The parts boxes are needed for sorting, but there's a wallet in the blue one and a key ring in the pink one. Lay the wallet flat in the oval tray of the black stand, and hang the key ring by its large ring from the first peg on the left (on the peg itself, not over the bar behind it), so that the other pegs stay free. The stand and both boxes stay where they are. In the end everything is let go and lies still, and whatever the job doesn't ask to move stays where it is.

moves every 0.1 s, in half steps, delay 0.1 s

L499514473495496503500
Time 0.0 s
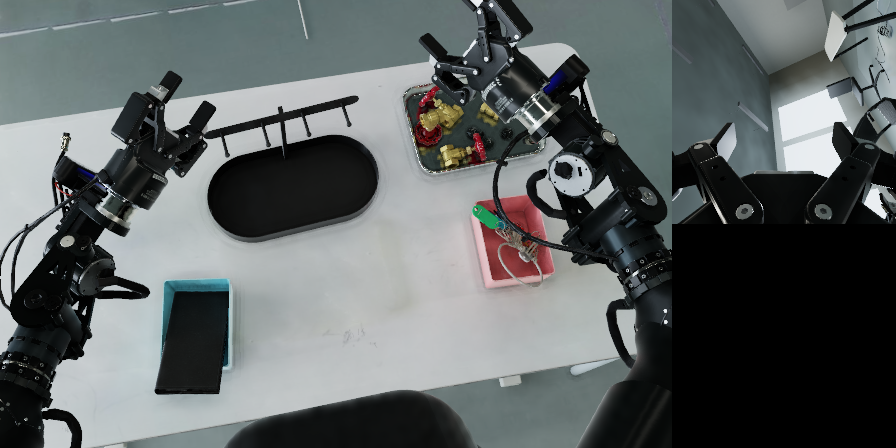C571 R532698391434489574539410522088e594696284 L457707369556478580471404494088e406705257

L498528447493492505500
L495538434491490506500
L497528455493494505500
L499528453493496505500
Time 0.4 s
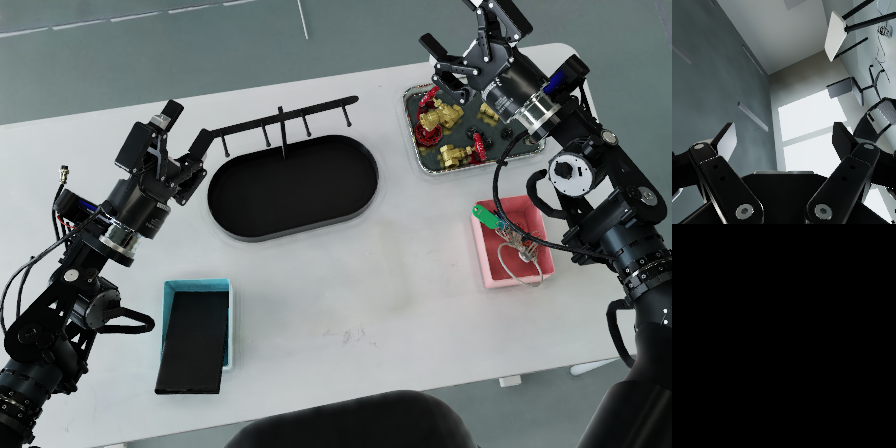C571 R532698391434489574539410522088e594696284 L457712360552484584475403497088e400707249

L497532442491492506500
L499540433489492506500
L499528455493494503500
L499528455493494505500e490510457
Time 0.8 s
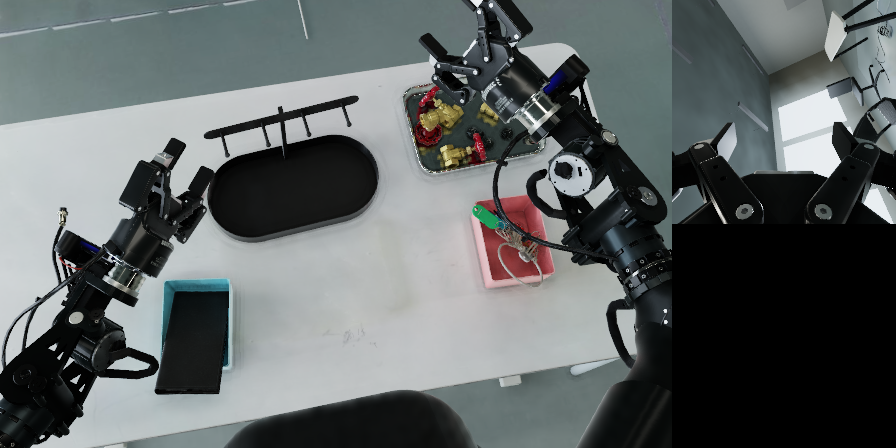C571 R532698391434489574539410522088e594696284 L456718349548490587478402501088e396708239

L497530442491492506500
L497538434489490504500
L499526455493494503500
L501526453491494502500
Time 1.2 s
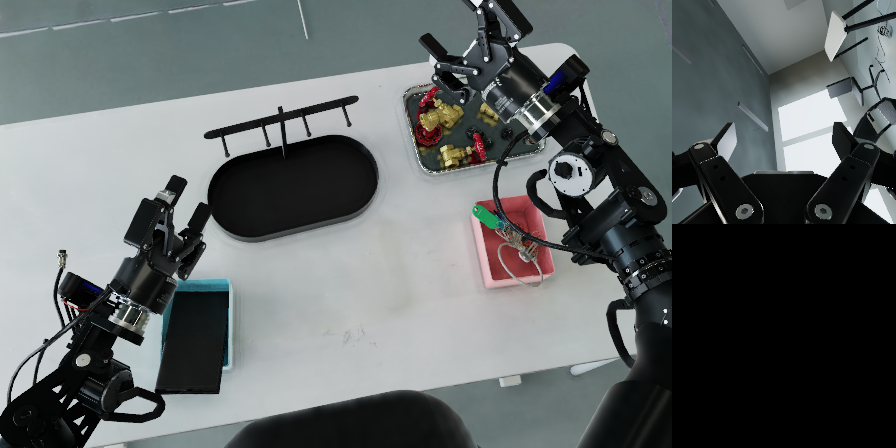C571 R532698391434489574539410522088e594696284 L456724339542497590482402505088e393709231

L497530444491492506500
L499540433489492506500
L499528455493494505500
L499526455491494504500
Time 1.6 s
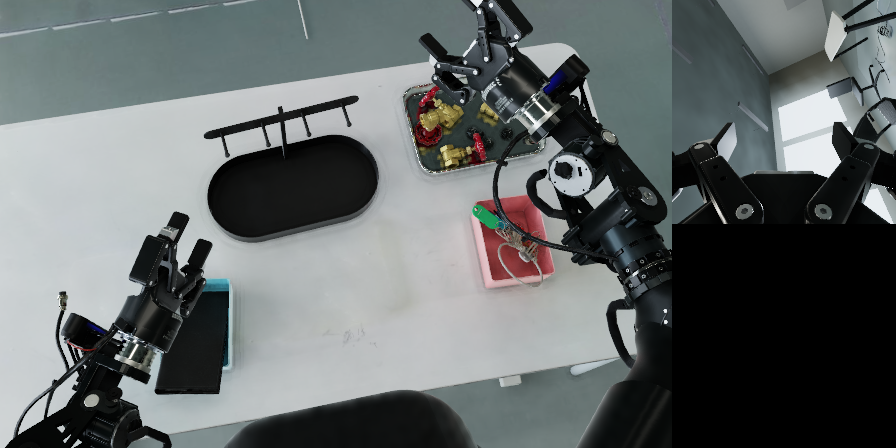C571 R532698391434489574539410522088e594696284 L455729328537503593485402510088e392708223

L495530444491490506500
L497540432489490506500
L499528455491494502500
L499528455491492504495
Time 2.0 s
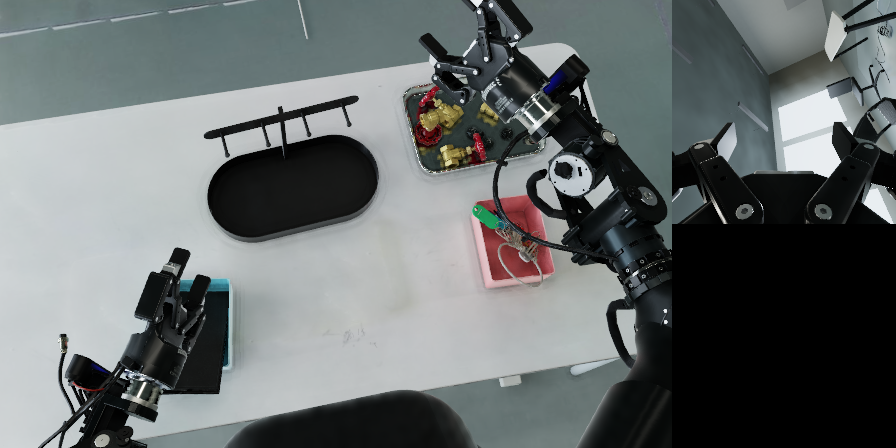C571 R532698391434489574539410522088e594696284 L454735318531510595488402515088e391708216

L495532444488488508495
L497540434486488508500e513508443
L499528455491494504500e515508452
L494530456489490502489
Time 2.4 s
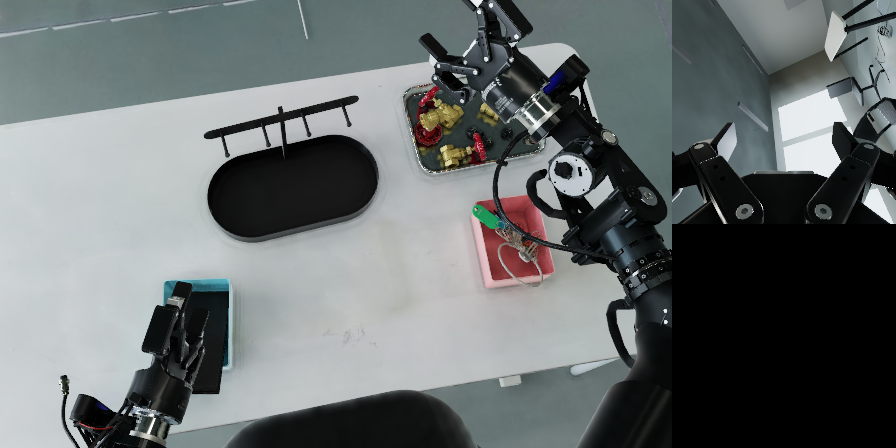C571 R532698391434489574539410522088e594696284 L453741308523518596493402520083e393708209

L492534447487486506489
L494542436484486507493
L498528457489492504500e524506450
L496530456489490504488e535508436
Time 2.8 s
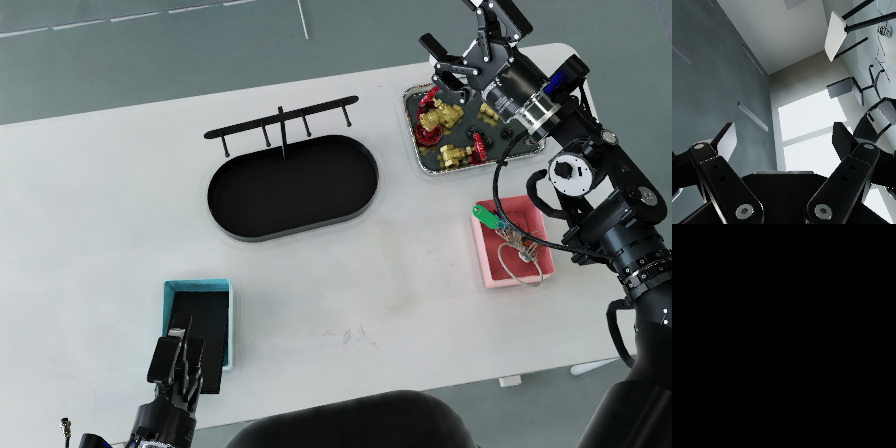C571 R532698391434489574539410522088e594696284 L451748298514527595495404528073e396709201

L486536446486484508488
L488546437480482508492
L491528462487488504500e552500435
L491530462489488504485
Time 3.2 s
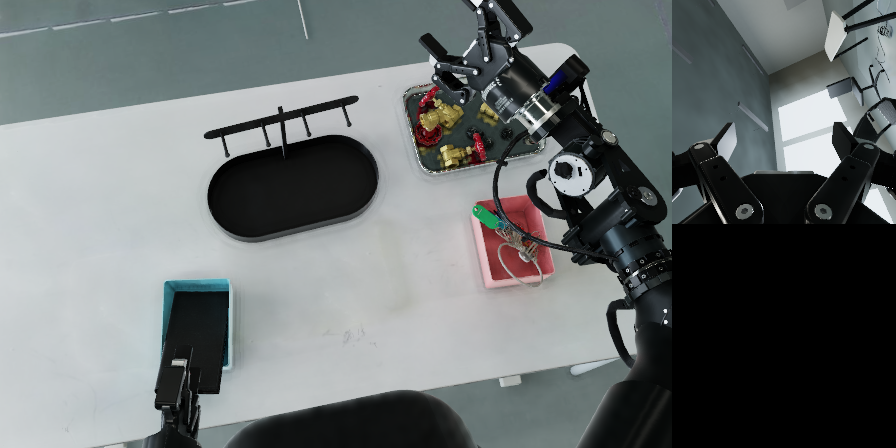C571 R532698391434489574539410522088e594696284 L450754289505535594499406535062e404710188

L487540451486484508485
L491548443484484507490e564492441
L491534462489488504500e554492453
L494536476491492502500
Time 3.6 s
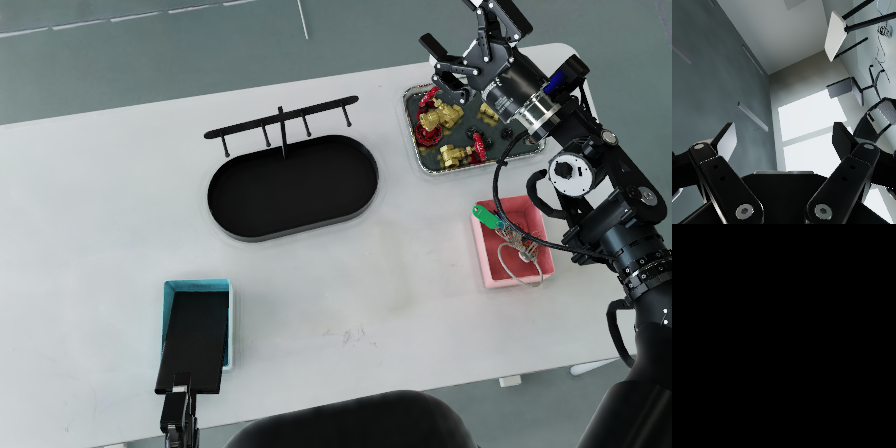C571 R532698391434489574539410522088e594696284 L447761279493543590500410543047e415710177

L494536487495494503500
L496534489e538502481
L498528491e543498478
L496524491496496501500
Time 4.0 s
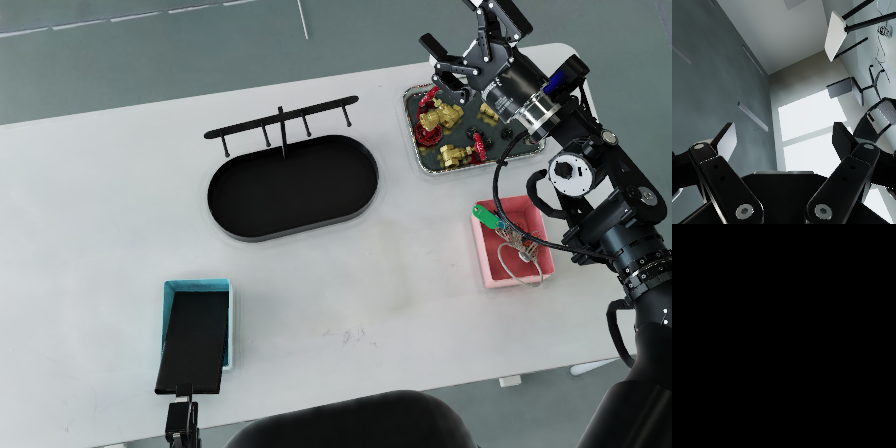C571 R532698391434489574539410522088e594696284 L447768277490545589500411545046e421710174

L497518493
L499516496e535498487
L499516496e544496482
L494518491498496500500
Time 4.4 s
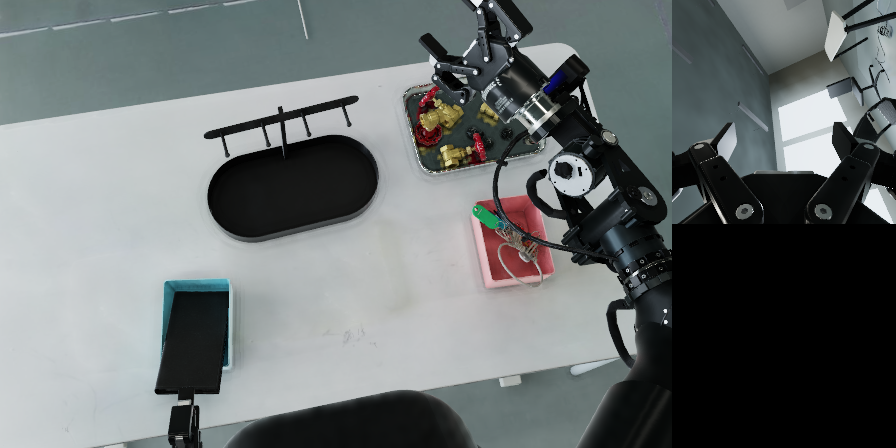C571 R532698391434489574539410522088e594696284 L447771276490546588500411546046e427710172

L495516493498496502500
L498510498
Le515498495
Le513498494
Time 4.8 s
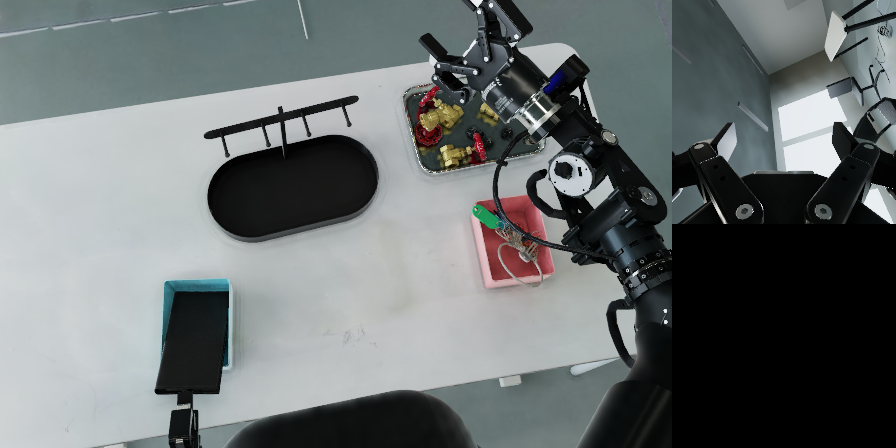C571 R532698391434489574539410522088e594696284 L446773275488546588500412547046e430710170

L498502498
hold
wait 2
L498514522
L493526546
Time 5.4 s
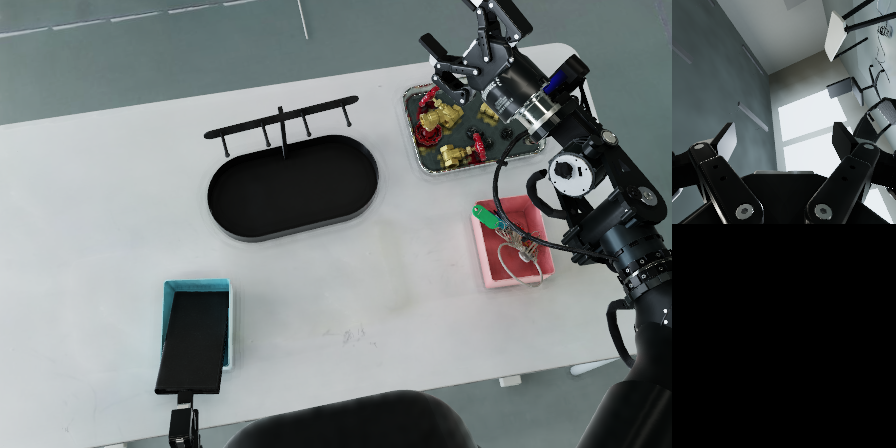C571 R532698391434489574539410522088e594696284 L446774275488547587500412547046e432711171

L492522553500500498500
L493518546
L496510530502500500489
L499506518502500500489
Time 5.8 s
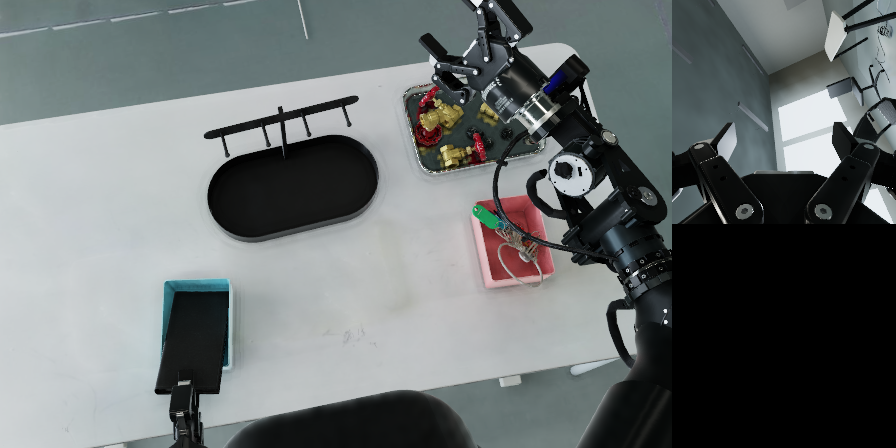C571 R532698391434489574539410522088e594696284 L445779284488548587499412548045e432717176

L500502510500500500460
L499500506500500500463
L500498502502500500476
L500500500500500500485
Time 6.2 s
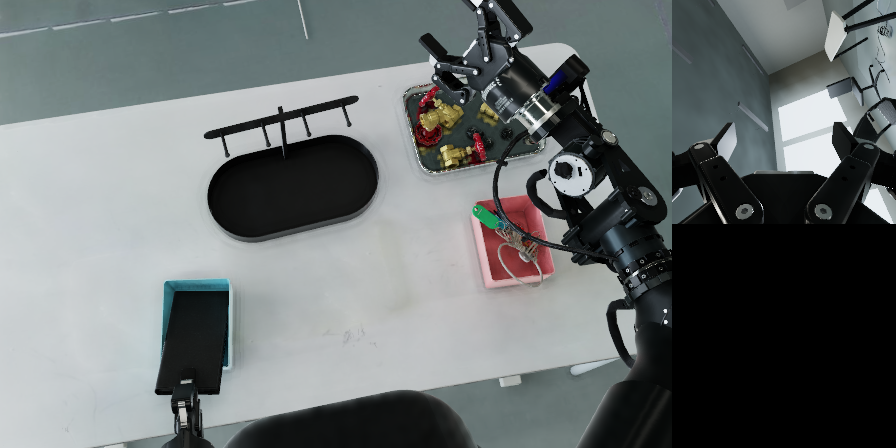C571 R532698391434489574539410522088e594696284 L445780285488547587499412548016e432718178

L500500502500500500485
L500500502500500500485
L498478500
L498458498
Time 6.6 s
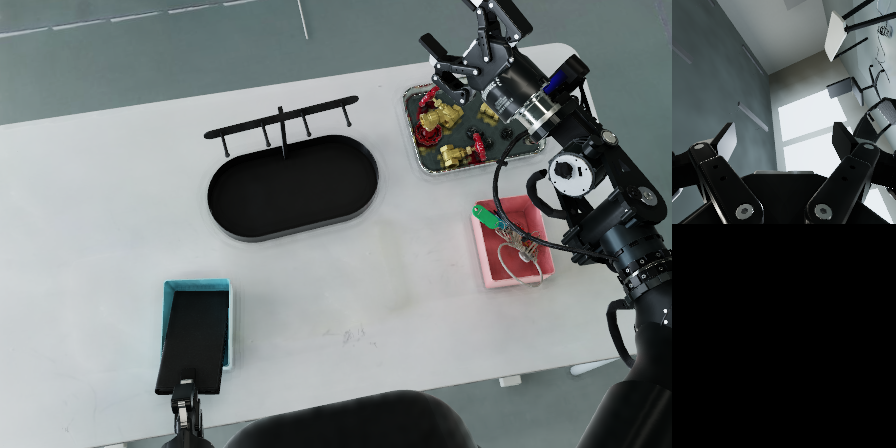C571 R532698391434489574539410522088e594696284 L445779285488548587499412548016e432718177

L501434496
L503426496e505474473
L503416496e510470469
L499412496
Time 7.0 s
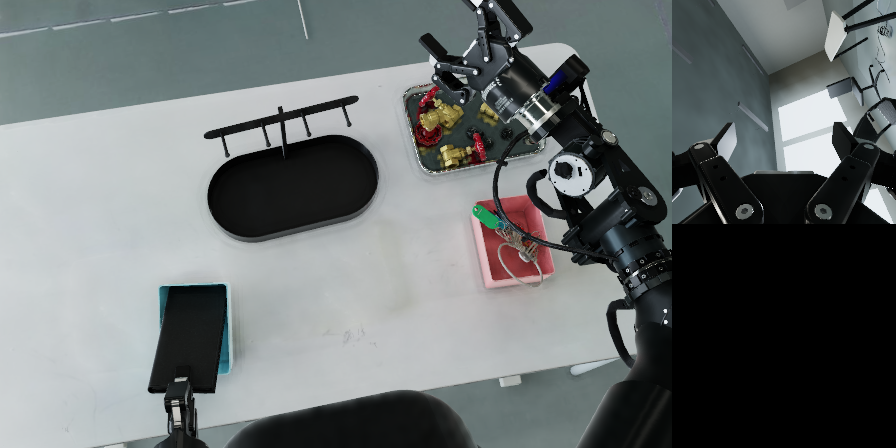C571 R532698391434489574539410522088e594696284 L445767285488548587500412548016e431714173

L500446498
L502482500
L500498498
hold
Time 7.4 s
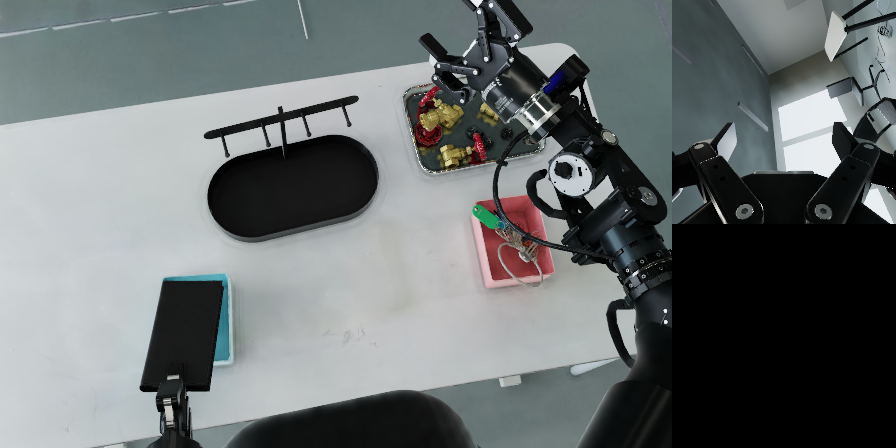C571 R532698391434489574539410522088e594696284 L445758284488547587499412548016e431711171

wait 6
L512500521500514500490
L523502541500530500490
L521498551504536501490
L519498551504536503490
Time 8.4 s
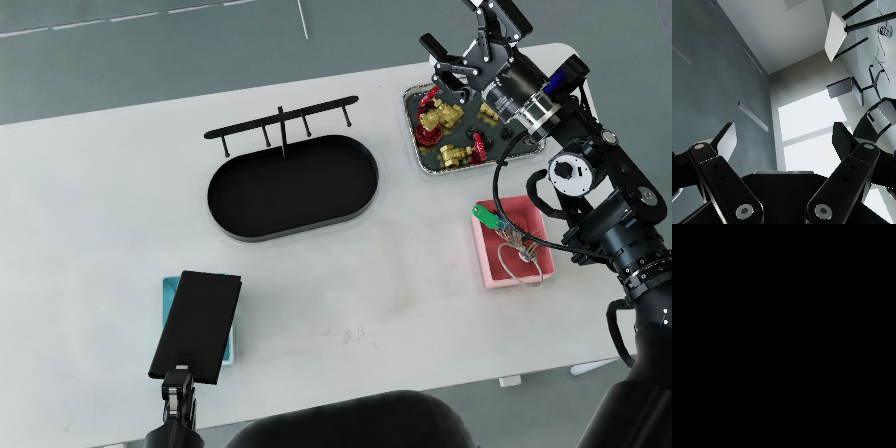C571 R532698391434489574539410522088e594696284 L449758289501548588504412547016e426713175

L519502551502536502490
L520500553504536503490
L518500552504536503490
L518500552502534502490
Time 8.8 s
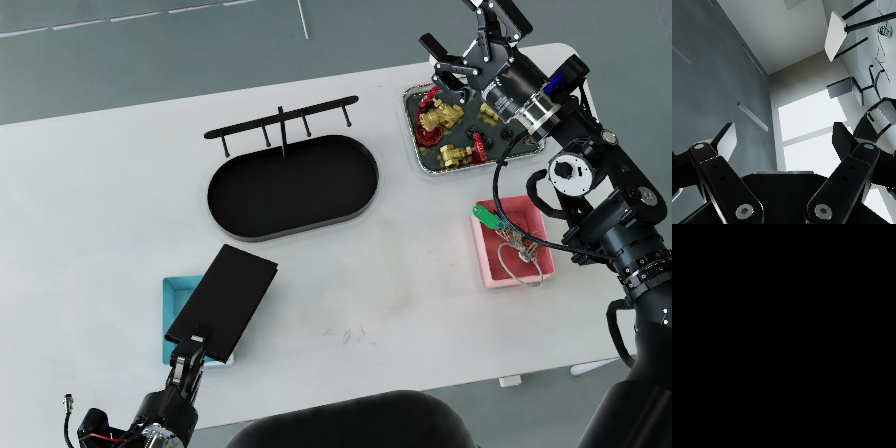C571 R532698391434489574539410522088e594696284 L454758299525546585517411543016e415717186

L516500554504534503490
L518500554504536503490
L519500561504534503490
L521498569504534503490
